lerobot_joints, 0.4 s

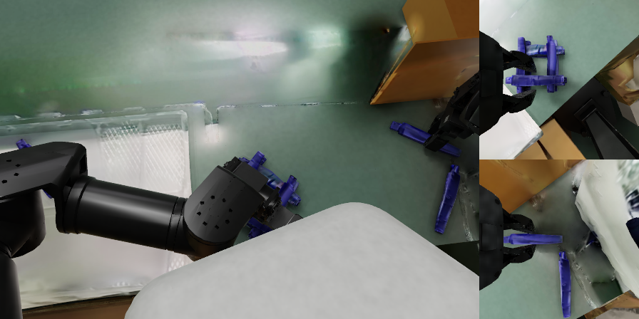R joints -78 -66 108 -85 145 -44 -38, 402 -479 16, 1 0 -100, -83 56 0, 29. L joints 112 158 73 -123 -23 64 -76, 274 -7 69, 0 0 -100, -71 71 0, 48. Camera 144 21 869, 30 -4 -95, -13 -99 0
{"right_j1.pos": -77.6, "right_j2.pos": -65.5, "right_j3.pos": 107.9, "right_j4.pos": -85.2, "right_j5.pos": 145.1, "right_j6.pos": -43.6, "right_j7.pos": -38.2, "right_grip.pos": 32, "left_j1.pos": 111.6, "left_j2.pos": 157.9, "left_j3.pos": 72.6, "left_j4.pos": -123.4, "left_j5.pos": -23.0, "left_j6.pos": 63.6, "left_j7.pos": -75.7, "left_grip.pos": 51}

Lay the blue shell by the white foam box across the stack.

{"right_j1.pos": -78.5, "right_j2.pos": -66.4, "right_j3.pos": 107.8, "right_j4.pos": -86.9, "right_j5.pos": 145.2, "right_j6.pos": -44.8, "right_j7.pos": -38.4, "right_grip.pos": 0, "left_j1.pos": 111.0, "left_j2.pos": 157.4, "left_j3.pos": 73.0, "left_j4.pos": -124.5, "left_j5.pos": -23.0, "left_j6.pos": 63.9, "left_j7.pos": -76.5, "left_grip.pos": 54}
